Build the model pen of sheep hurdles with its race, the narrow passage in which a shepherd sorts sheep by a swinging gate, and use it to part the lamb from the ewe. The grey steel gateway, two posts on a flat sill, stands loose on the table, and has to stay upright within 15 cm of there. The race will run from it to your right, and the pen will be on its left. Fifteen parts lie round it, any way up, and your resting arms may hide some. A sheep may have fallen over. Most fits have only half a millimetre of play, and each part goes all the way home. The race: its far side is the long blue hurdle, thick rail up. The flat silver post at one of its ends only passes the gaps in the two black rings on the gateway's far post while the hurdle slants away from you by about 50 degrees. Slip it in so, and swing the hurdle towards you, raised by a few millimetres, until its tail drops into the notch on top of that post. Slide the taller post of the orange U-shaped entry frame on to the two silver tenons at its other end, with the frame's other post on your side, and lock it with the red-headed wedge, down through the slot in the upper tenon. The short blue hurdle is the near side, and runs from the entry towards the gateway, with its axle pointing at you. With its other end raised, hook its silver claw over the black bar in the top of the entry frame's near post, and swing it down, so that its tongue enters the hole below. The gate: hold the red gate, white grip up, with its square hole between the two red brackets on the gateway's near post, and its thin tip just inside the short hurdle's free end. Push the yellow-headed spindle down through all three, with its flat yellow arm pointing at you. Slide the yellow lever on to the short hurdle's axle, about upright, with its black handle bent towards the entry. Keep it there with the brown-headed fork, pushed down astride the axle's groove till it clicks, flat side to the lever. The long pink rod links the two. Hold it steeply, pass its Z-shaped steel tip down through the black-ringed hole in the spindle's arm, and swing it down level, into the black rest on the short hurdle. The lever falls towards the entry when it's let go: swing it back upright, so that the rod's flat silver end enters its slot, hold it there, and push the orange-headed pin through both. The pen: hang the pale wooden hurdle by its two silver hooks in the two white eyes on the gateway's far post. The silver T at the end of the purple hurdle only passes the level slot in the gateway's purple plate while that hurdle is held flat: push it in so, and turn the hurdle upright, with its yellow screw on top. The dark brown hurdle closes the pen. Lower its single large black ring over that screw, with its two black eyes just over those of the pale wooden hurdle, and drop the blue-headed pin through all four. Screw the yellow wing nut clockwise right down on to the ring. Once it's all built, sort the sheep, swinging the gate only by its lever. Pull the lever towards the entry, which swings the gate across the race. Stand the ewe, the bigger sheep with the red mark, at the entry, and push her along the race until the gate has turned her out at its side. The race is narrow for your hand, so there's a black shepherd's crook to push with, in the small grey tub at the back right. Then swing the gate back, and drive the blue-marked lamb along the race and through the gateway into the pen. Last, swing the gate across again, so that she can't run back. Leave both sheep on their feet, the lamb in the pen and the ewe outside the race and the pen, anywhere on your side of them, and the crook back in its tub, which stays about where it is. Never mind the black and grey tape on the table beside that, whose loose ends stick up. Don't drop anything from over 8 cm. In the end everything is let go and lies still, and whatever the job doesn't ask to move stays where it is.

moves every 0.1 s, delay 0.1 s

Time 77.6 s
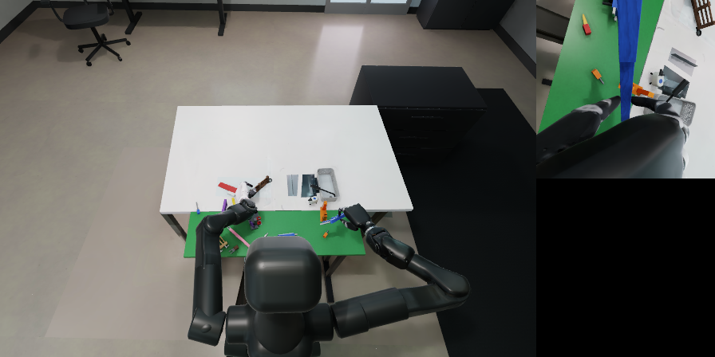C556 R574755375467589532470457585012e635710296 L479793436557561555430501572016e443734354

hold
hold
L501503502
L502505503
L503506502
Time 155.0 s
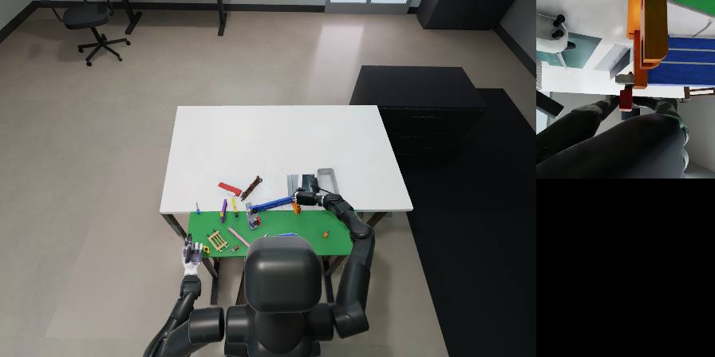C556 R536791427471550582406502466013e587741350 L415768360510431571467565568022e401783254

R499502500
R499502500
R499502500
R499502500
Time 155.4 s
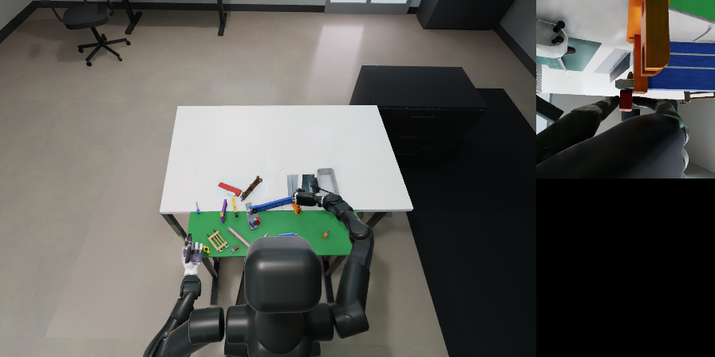C556 R536792427471550581406502466013e587742350 L415768360510431571467565568022e401783254

R499502500
R498503500
R498503500
R498502500
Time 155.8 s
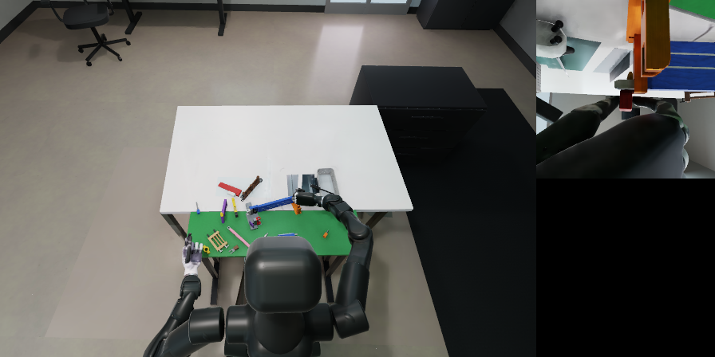C556 R536792428471550582406501466013e586743350 L415768360510431571467565568022e401783254

R499502499
R499502499e502504498
hold
hold
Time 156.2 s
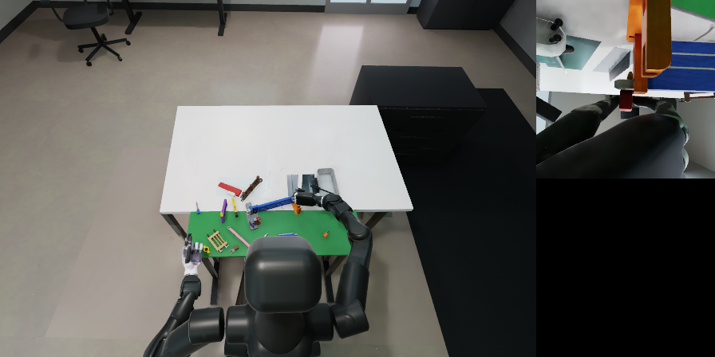C556 R535792428471549582406502465013e586743350 L415768360510431571467565568022e401783254

R500502499
hold
hold
hold
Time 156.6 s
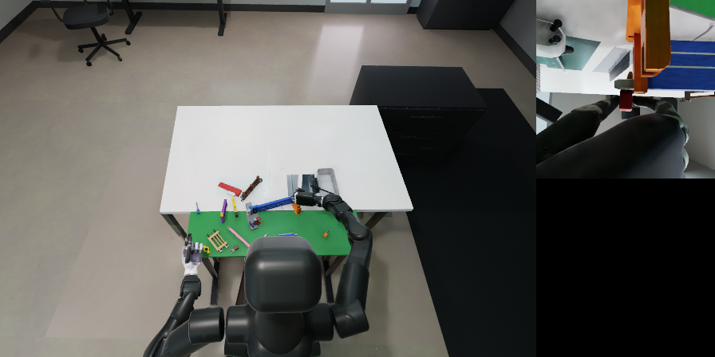C556 R535792428471549582406501466013e586744350 L415768360510431571467565568022e401783254

hold
R501492500
R502484501500501500493
R501477502
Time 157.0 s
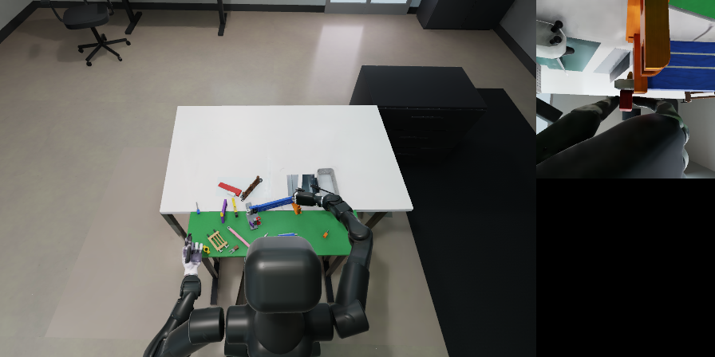C556 R536792427472551581406501467013e587743349 L415768360510431571467565568022e401783254

R500472503
R500468505
R500467505
R500474506
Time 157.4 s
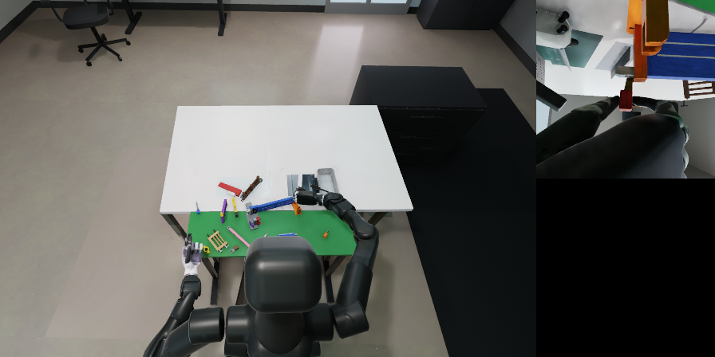C556 R536788426472553580406502466013e590739349 L415768360510431571467565568022e401783254

R499481506
R500487505
R500488505
R500488505
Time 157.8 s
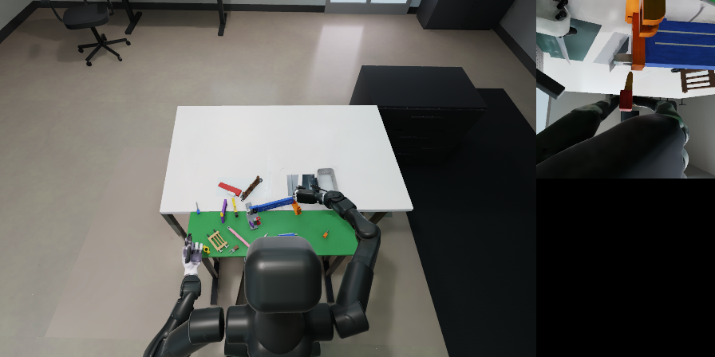C556 R535785426471552580406502465013e591737349 L415768360510431571467565568022e401783254

R501489505
R501491504
R501495503
R500497502
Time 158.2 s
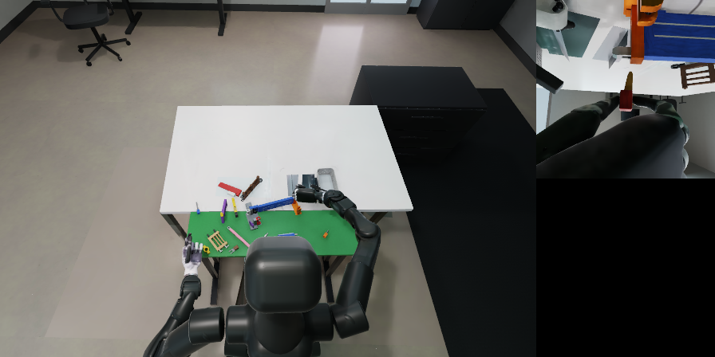C556 R535783427471551581406501466013e591736349 L415768360510431571467565568022e401783254

hold
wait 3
R497498493498501504493 L511501501500503503495
R493496485496502508493 L523501501500505505495
R490493475493503512493 L538502502501507508500e523518502
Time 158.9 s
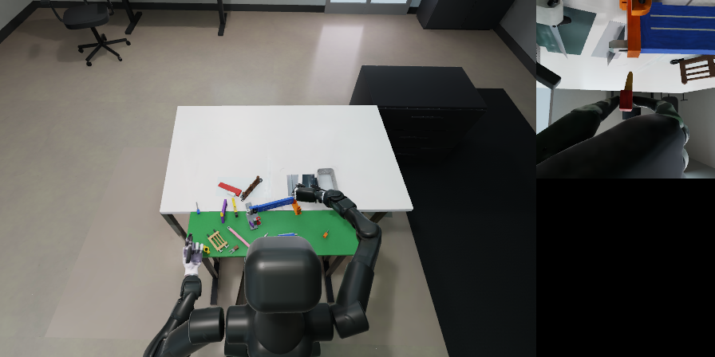C556 R533781426470550581406497467013e593736349 L417768360513431571466565568022e402784255

R489494469491504514493 L548501503502508509500e532524504
R486491462488505517493 L555501503503508509500
R483490456486505519493 L559500503504509511500
R481489451486504519493 L563501504504511511500e533520513
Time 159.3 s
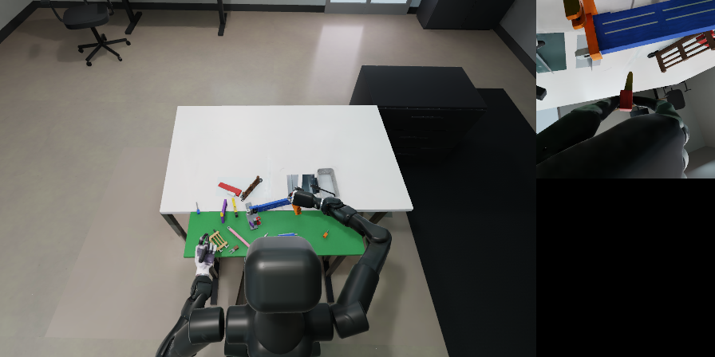C556 R527775415464554576407473475013e601737344 L436770361532434568464557573022e411791256

R481489450485505519493 L563501505503511511500e534520514
R479488448484504518493e518523477 L562500505503510511500
R477487446483503517493e513528477 L562498504504510512500
R476488446484502516493 L562498504504511512500
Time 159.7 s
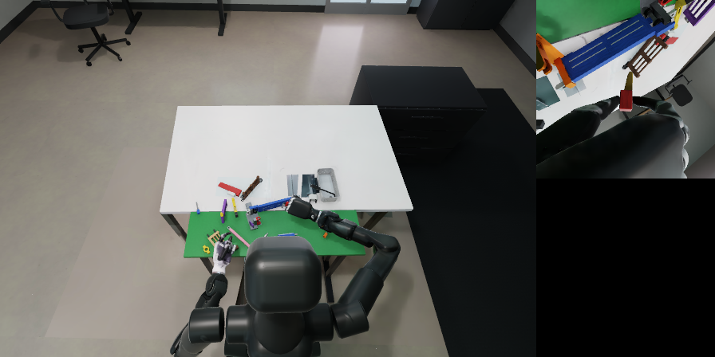C556 R520769399456557569415449488013e608741337 L457771362551439560465549580022e420796261

R476489446485501515493 L563499505503511512500
R479491455488499511493 L560498505504510512500
R483492464492499507493e496530486 L558496505504510511500
R487493474495499505493e494532486 L546494505503508508500
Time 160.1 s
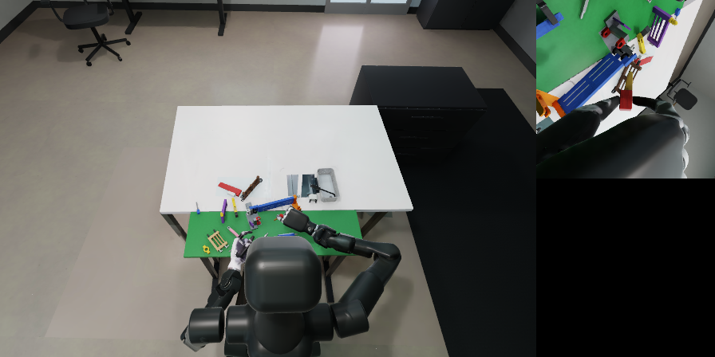C556 R511763379447561559426433503013e610749332 L483772363571449548469539587022e428800272

R489495476495499505493 L536492506503505505500
R493501485497499502493 L524490507502502502500
R497500493e495517492 L518490508e506499524
Re496515492 L510492505e499498518
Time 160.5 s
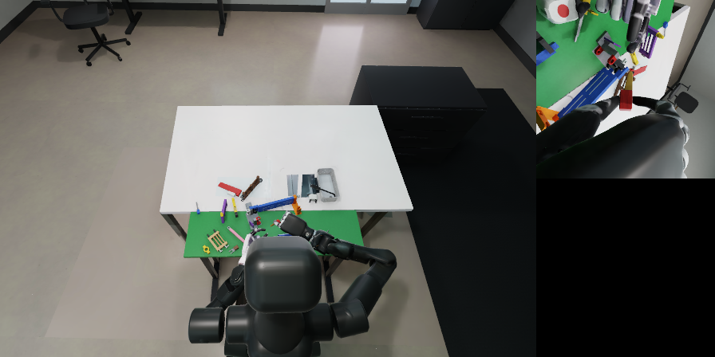C556 R508760372443561555429430506013e608756329 L496770365577453543471535589022e433801280

R500503498 L505495502
R500504498 L501498501
R500503499
R500502499
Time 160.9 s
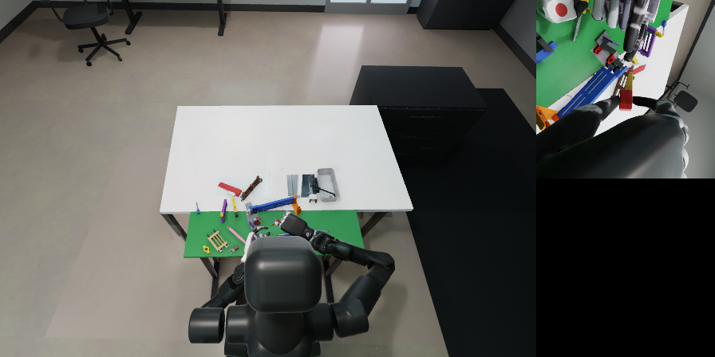C556 R508760372443561555430429506013e607760327 L498768366577453542472534590022e434801284

hold
hold
hold
hold
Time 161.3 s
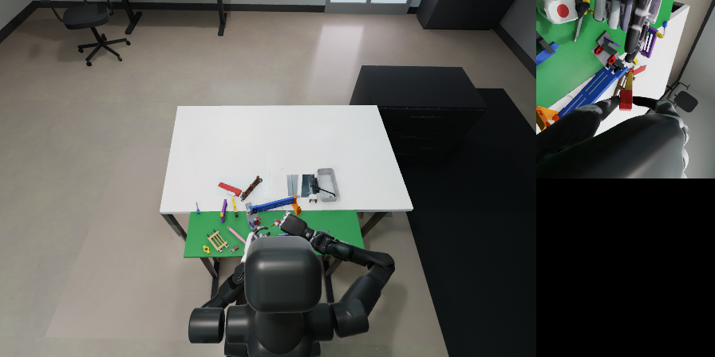C556 R508761372443561555429429506013e607760327 L498769366577453542472535590022e433801284

hold
L500499501504501501500
L499499502509502502500
L499499504511503504500
L498501504510502505500
L498500504510502505500
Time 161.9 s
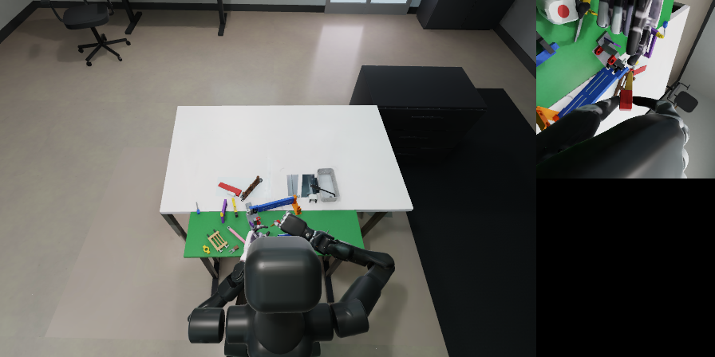C556 R508761372443561555429429506013e607760327 L497768367579451536474526593022e431800285

L499500504510502505500
L500500503507502503500
L500500501503501501500
hold
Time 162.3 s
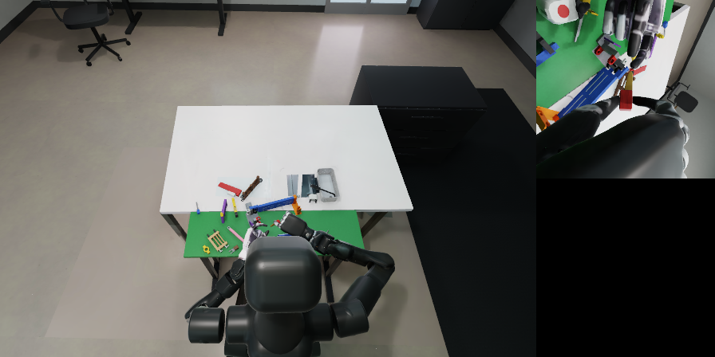C556 R508761372443561555429429506013e607760327 L497768369582451529475514596022e429799287

hold
hold
L504498500
L506497501500500501500
L506496502
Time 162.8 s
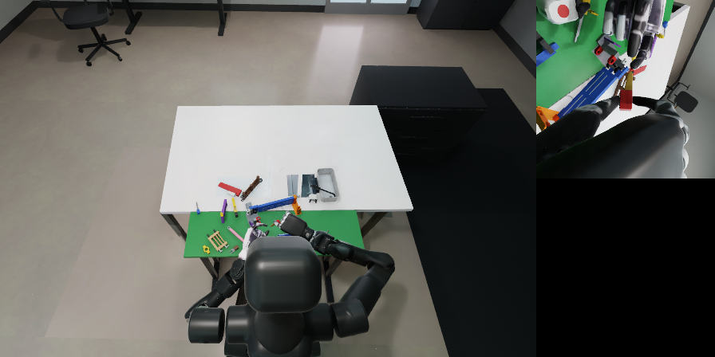C556 R508761372443561555429429506013e607760327 L497768368582451528475513596022e428799287

L507495502
L508495502
L507495501
L507495501
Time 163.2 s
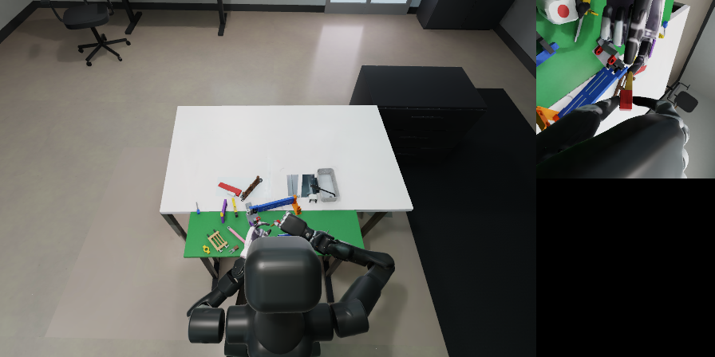C556 R508761372443561555429429506013e607760327 L499767369583452528475513596022e430799289

L507495502
L507495502
L507495502
L507495502
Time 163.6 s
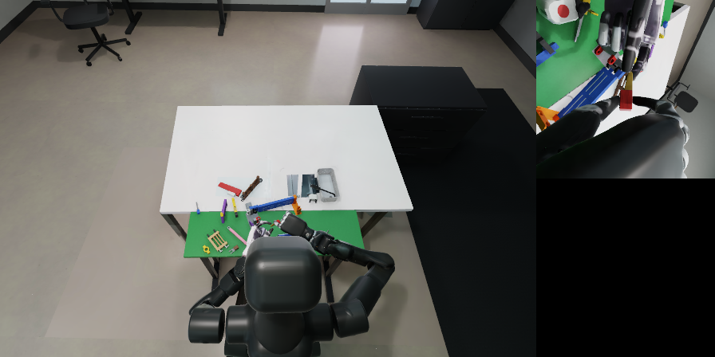C556 R508761372443561555429429506013e607760327 L501766370583452528475513596022e432799291

L507495501
L505496501500500501481
L502498500500500501481
hold
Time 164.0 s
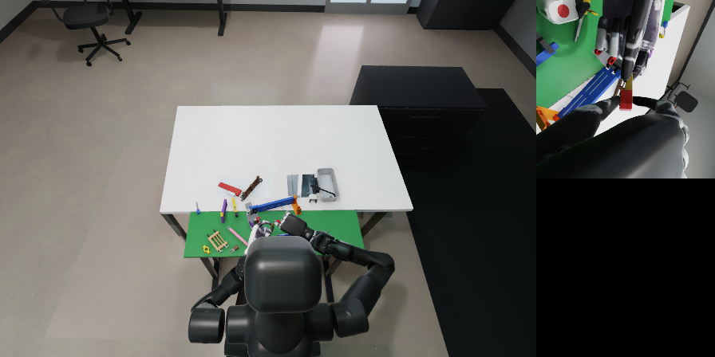C556 R508761372443561555429429506013e607760327 L503765371583452528475513596003e434799292

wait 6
L499499500
L497499499500500499500
L497499499
L497501499
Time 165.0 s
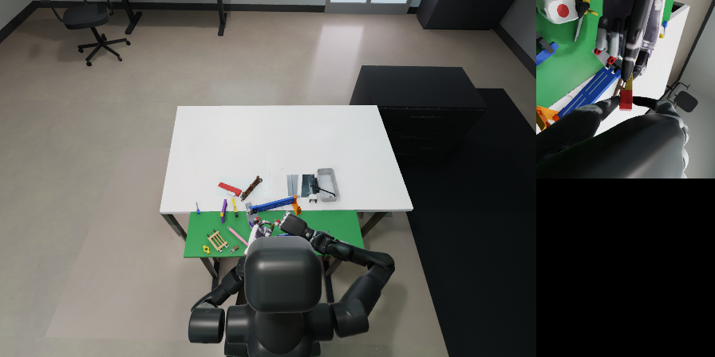C556 R508761372443561555430429506013e607760327 L503765371583453529475513596002e434799292

L498501499
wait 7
L502500501
L504500502
L504500502
L503500501
L502499500
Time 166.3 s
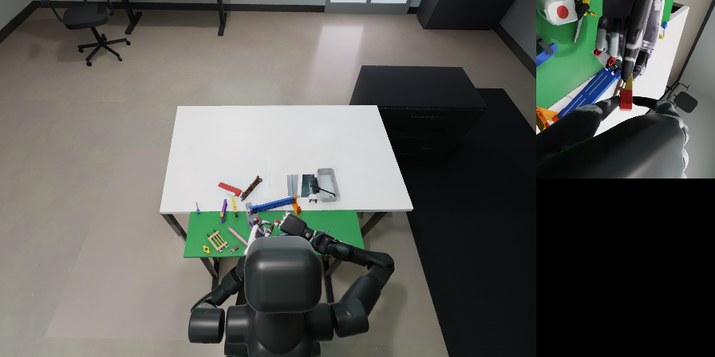C556 R507761372443561555430429506013e607760327 L503765370583452529475513596002e433799292

L502499500
L502500501
L502500501
L502500500
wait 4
R500500500500500500520
R500500500500500500520
R500500500500500500513
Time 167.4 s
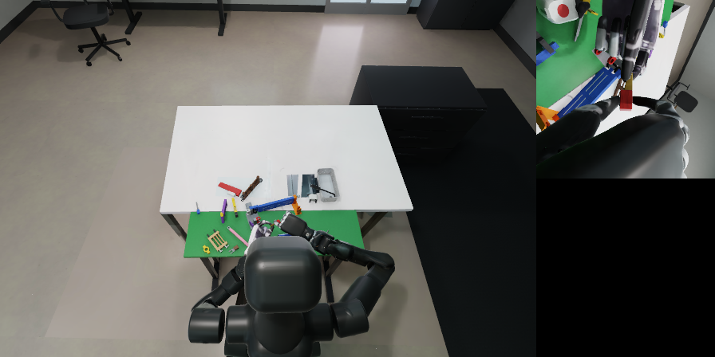C556 R508761372443561555429429506017e607760327 L503765371583452529475513596002e434799292

hold
hold
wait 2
R506494495
R512488489499500500500
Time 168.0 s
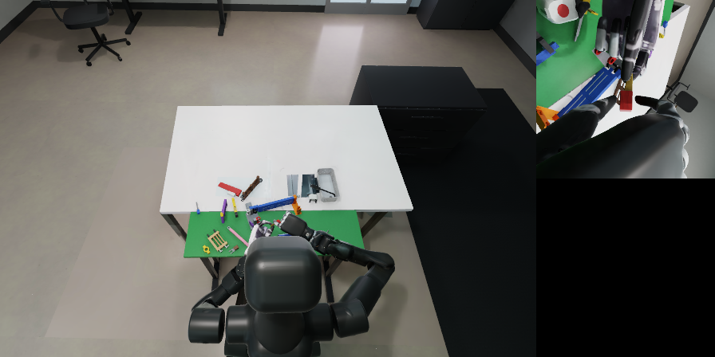C556 R508760372443561555429429506022e608760327 L503765371583452529475513596002e434799292

R515484486e512500486
R517484487e512503484
R510492490
R505499496
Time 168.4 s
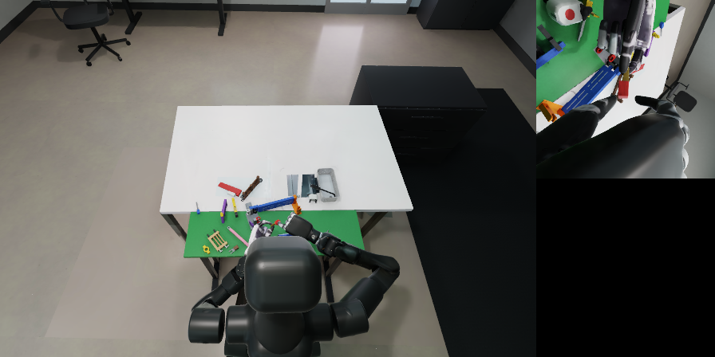C556 R512755367443561555430429506022e611759323 L503765371583452529475513596002e434799292

R501501499
hold
hold
R501501500497500503500 L500501500503501503500
R501502501494500506500 L500502500506502506500
